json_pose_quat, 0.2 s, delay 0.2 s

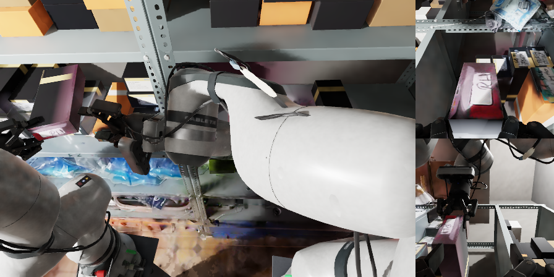R 220 304 344, 2 100 0, 0 0 100, 89. L 254 506 256, 73 -68 0, 0 0 -100, 58. Camera -114 -64 796, 57 13 -81, 15 -99 -5
{"right": {"position": [0.220, 0.304, 0.344], "rotation": [0.007, 0.009, 0.707, 0.707], "gripper": 0.089}, "left": {"position": [0.254, 0.506, 0.256], "rotation": [0.281, -0.282, 0.649, -0.649], "gripper": 0.058}}

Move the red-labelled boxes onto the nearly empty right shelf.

{"left": {"position": [0.224, 0.476, 0.288], "rotation": [0.301, -0.300, 0.639, -0.641], "gripper": 0.019}}
